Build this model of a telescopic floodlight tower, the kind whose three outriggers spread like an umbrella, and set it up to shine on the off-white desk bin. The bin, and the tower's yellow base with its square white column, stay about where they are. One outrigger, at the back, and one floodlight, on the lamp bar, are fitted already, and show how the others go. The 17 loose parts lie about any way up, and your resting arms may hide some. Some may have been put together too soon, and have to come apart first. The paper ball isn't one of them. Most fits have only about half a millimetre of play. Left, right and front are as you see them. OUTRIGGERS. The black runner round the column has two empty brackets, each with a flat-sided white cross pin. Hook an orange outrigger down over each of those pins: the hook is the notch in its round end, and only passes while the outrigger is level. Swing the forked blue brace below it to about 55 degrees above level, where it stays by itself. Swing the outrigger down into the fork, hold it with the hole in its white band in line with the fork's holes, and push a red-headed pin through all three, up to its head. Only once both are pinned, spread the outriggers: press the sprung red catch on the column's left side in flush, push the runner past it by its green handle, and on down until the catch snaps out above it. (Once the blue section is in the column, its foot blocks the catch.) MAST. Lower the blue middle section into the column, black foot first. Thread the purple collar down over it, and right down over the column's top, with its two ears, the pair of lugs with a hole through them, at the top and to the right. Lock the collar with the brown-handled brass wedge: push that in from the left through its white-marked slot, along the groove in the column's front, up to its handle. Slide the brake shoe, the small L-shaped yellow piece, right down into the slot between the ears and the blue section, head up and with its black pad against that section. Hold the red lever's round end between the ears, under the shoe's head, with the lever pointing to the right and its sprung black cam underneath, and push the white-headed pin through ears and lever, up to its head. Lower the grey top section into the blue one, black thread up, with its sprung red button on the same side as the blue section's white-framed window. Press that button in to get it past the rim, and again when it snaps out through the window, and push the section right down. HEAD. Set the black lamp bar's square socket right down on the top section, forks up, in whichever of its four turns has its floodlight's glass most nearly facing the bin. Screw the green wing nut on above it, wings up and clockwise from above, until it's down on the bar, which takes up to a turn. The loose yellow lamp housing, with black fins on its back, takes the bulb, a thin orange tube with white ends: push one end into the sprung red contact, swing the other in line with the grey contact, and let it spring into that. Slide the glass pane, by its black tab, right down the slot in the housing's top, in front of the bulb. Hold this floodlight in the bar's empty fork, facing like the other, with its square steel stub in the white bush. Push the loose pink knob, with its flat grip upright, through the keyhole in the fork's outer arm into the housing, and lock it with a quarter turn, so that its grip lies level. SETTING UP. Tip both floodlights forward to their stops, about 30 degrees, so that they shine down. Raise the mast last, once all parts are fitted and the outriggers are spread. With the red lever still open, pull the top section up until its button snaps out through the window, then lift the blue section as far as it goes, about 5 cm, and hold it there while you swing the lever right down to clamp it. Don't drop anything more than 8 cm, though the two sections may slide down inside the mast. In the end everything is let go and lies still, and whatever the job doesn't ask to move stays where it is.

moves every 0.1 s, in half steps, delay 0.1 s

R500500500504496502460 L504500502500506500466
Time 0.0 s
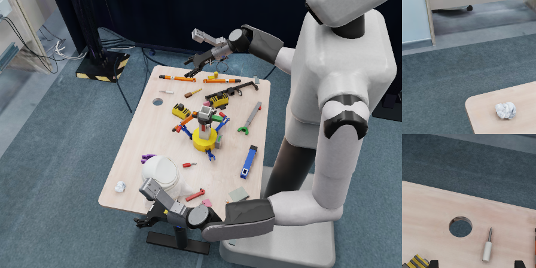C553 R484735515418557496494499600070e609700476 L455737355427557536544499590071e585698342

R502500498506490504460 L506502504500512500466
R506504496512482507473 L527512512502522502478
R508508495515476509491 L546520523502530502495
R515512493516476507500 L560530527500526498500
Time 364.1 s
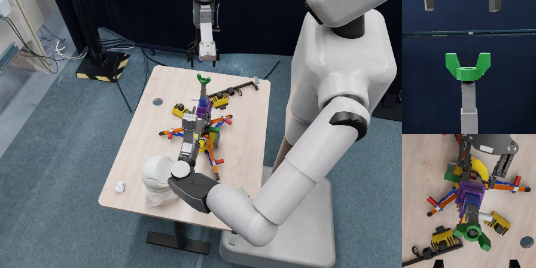C553 R504671448500600501401499515061e559579500 L502712439520500598598501480040e534672321

R502502500500562500500
R502500498500532500500
R500500500500506500500
hold
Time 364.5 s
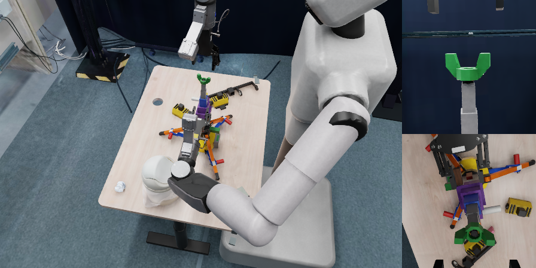C553 R504671448500600501409499541061e557582503 L502712439520500598598501480040e534672321

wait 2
R500520500500504500500
R502542500498508500500
R508550501498506498500
R508542501498504496500e493496487
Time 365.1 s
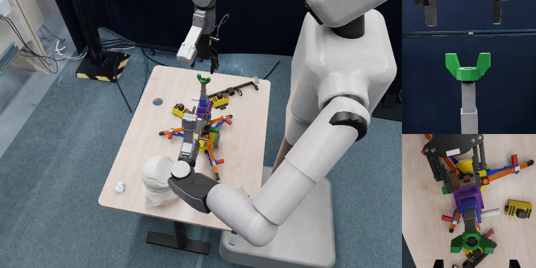C553 R504677449499600501410499544061e555584503 L502712439520500598598501480040e534672321

R506532498e500480476
R499524508
R502520504
R504520502500502500500e499486482
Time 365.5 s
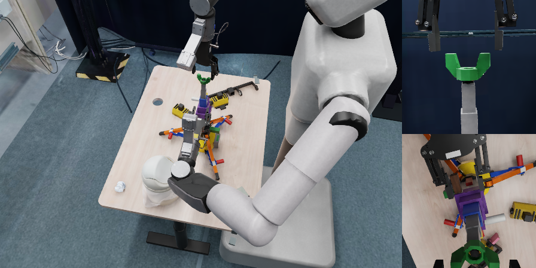C553 R504682449500600500411500545061e554583501 L502712439520500598598501480040e534672321

R504514500e504480476
R502510506
R500514504
R502518502
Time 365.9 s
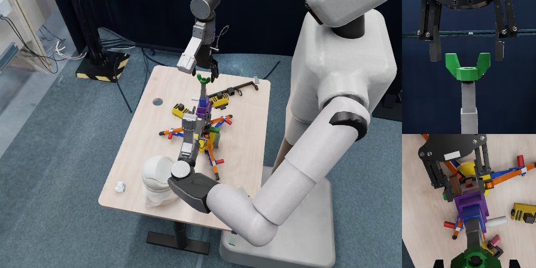C553 R504684449499600500411499546061e554581499 L502712439520500598598501480040e534672321

R504514500e497496490
R504508500500500498475e499494488
R502502502502500498475
R502500502502500500483
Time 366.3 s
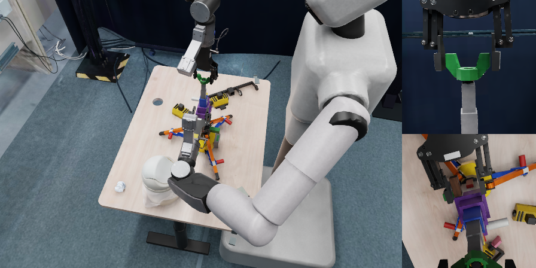C553 R504686448500600500411500546047e554581498 L502712439520500598598501480040e534672321

R500500502500500500489
R502502502500500500489
R502502502500500500489
hold
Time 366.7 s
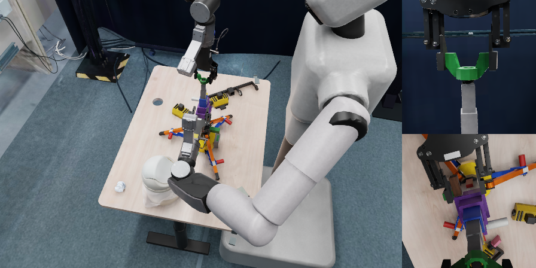C553 R504686449500600501411500546047e554581497 L502712439520500598598501480040e534672321

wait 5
R500500500500484500490
R500500500500468500490
R500500500500450500490
R502498502500436500490
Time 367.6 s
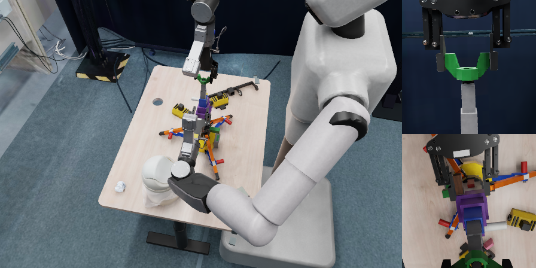C553 R504686448500600500403500524047e554581498 L502712439520500598598501480040e534672321

R502498502502422498490e497516520
R502498502502412500490e492528529
R502500494496412498490
R502500496498410498490
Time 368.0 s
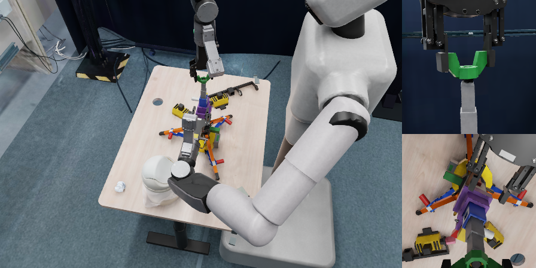C553 R505686449500600501408500461047e554583500 L502712439520500598598501480040e534672321

R498498498500410500490
R498498500500412500490e490528521
R500498500500410498490e490532525
R500500494496410498490
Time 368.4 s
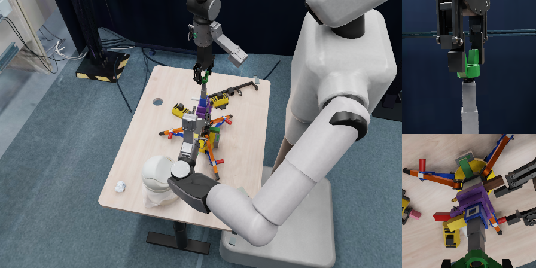C553 R505686449500600502446501416047e553586502 L502712439520500598598501480040e534672321

R498498496498410500490
R498498498498412500490
R498498496498412498490
R498498496498412498490
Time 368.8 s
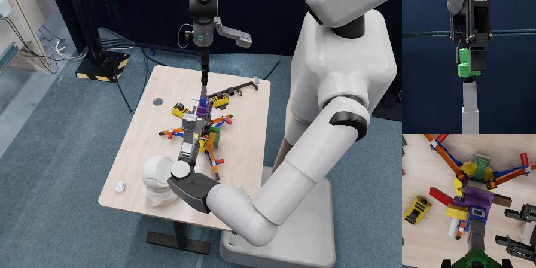C553 R505685449500600501520501402047e551591506 L502712439520500598598501480040e534672321

R498498496498410500490
R500498504498412498490
R498502494496450498490
R503496508504428498490e518420447
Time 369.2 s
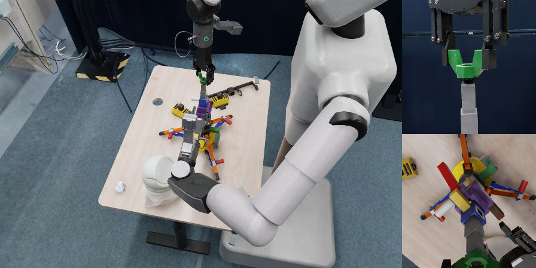C553 R504685447499600498563499422047e549595507 L502712439520500598598501480040e534672321

R505496514506402496490e512450467
R511496515508378497490e517450465
R515496517510358495490e519450465
R522496528515338493490e518454469
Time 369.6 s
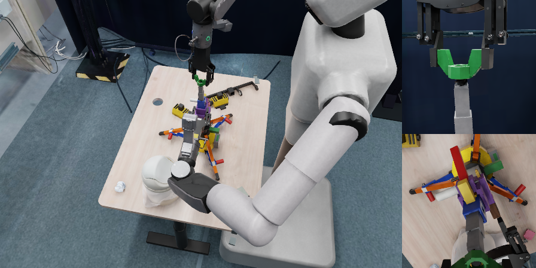C553 R501685444494600493586502449047e551587503 L502712439520500598598501480040e534672321

R529496538521326491490e518462475
R538498549527320492490e515470481
R540500553529326492490e513474485
R533498543525344494490e511478485
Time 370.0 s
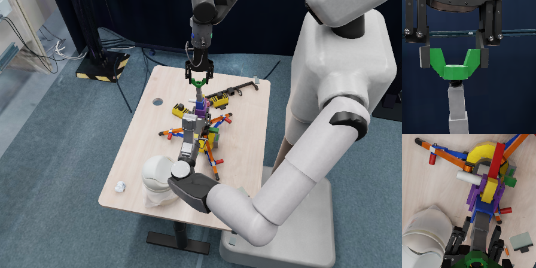C553 R502685445498600494595504532047e553583500 L502712439520500598598501480040e534672321

R516494527516366499490
R507496513506426498490
R504498502502484498490
Re503492492
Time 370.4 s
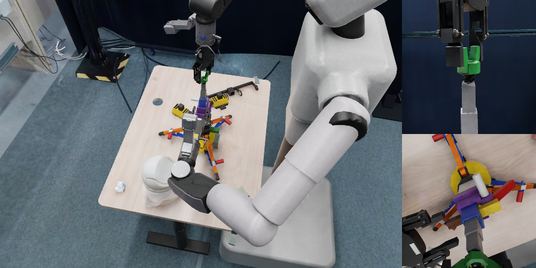C553 R505685449500600501561499579047e554581499 L502712439520500598598501480040e534672321

hold
hold
hold
hold
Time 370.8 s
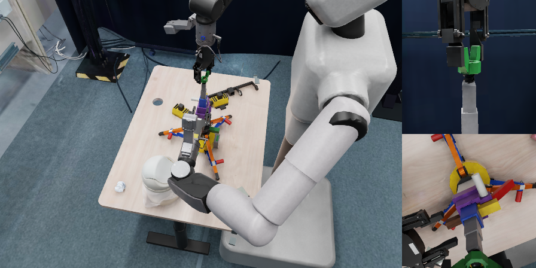C553 R504685449500600501561499580047e555581498 L502712439520500598598501480040e534672321

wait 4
R500492500
R500486500
R498482500
R498480498e515474481
R498488498e513476481
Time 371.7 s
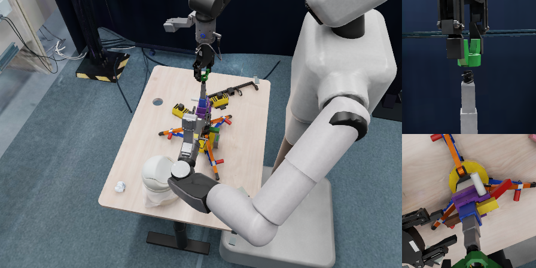C553 R505682448501600500561499580047e556579498 L502712439520500598598501480040e534672321

R496494504
hold
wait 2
R498494502500506500490
R496490504500514502490
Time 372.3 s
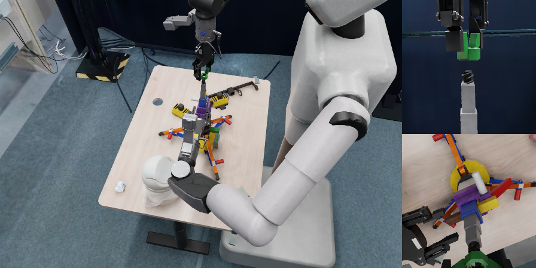C553 R505681449501600501562499579047e557577496 L502712439520500598598501480040e534672321

R495486510500524502490
R499486514500532500490
R498496522500536500490
R498506526500536502490
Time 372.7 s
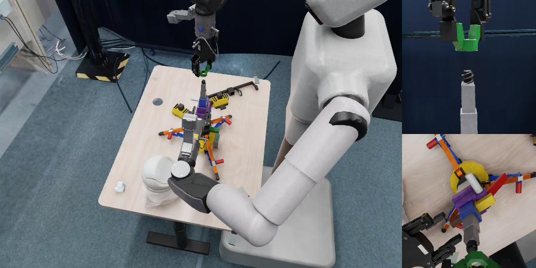C553 R504679451500600501577499564047e559576496 L502712439520500598598501480040e534672321

R502520532500536500490
R505532534500536500490
R505546540500538500490
R507554543500536498490e488544549
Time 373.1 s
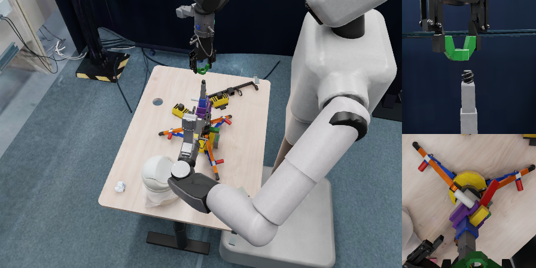C553 R503683457499600501590501544047e559578499 L502712439520500598598501480040e534672321

R507562545500534498490e486558557
R509566535496532498490
R510550525496522498490
R510550527498520498490
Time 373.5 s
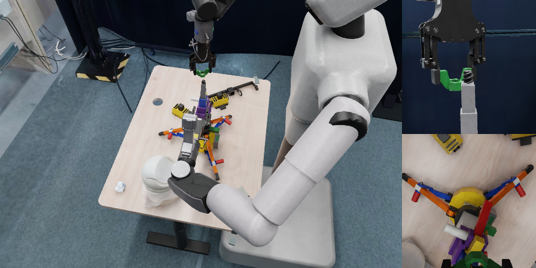C553 R504695466499600500598501520047e557587508 L502712439520500598598501480040e534672321

R506560533500524498490e491554539
R510560533500524496490e491562543
R508562525496524498490
R502564528498524500490
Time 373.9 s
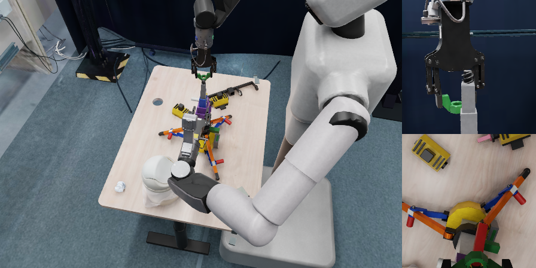C553 R504706472499600500600501503047e555596514 L502712439520500598598501480040e534672321

R508568531498526498490
R508570533500526498490e498562530
R508572531500524498490e498566530
R506572525498524498490
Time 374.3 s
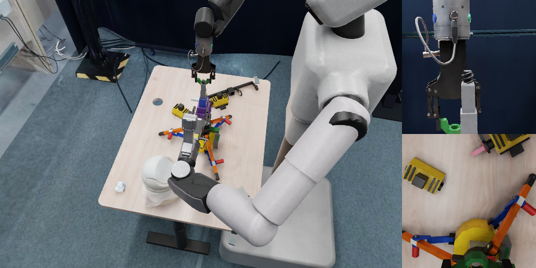C553 R504720479499600501599501486047e554606519 L502712439520500598598501480040e534672321

R508570525498524498490
R506570525498524500490
R506572525498524498490
R506574523500524498490e503568514
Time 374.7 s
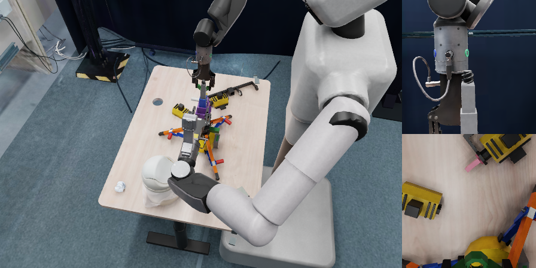C553 R505734484499600499595501469047e554617522 L502712439520500598598501480040e534672321

R507574521500524500490e505572512
R509576517498524498490
R509576517500524498490
R505574514500524498490
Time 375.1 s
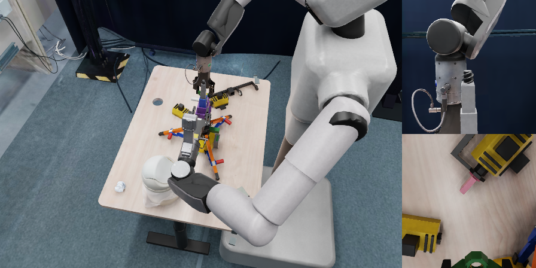C553 R504748488498600500588502453047e554629523 L502712439520500598598501480040e534672321

R509574511498524498490
R505574508500524500490e502562494
R508566503500520498490
R508556499498516498490
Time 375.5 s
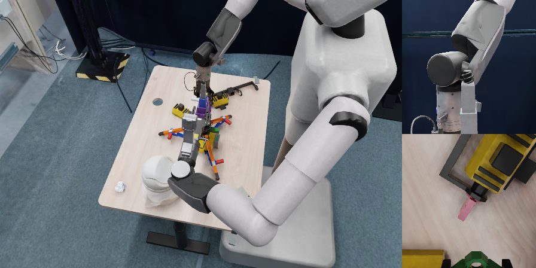C553 R505762490499600500579501439047e553639521 L502712439520500598598501480040e534672321

R504540500500512500490
R504532500500506500490
R502528496
R500524498
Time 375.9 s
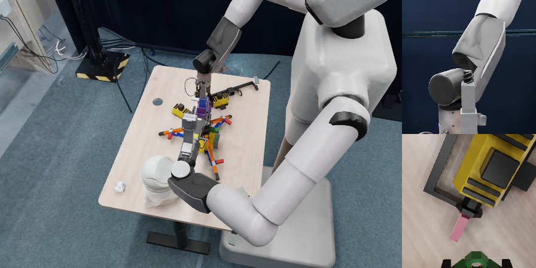C553 R506769490499600500576501435047e553645520 L502712439520500598598501480040e534672321

R500518498500502500490
R500514500
R500514498
R500516498
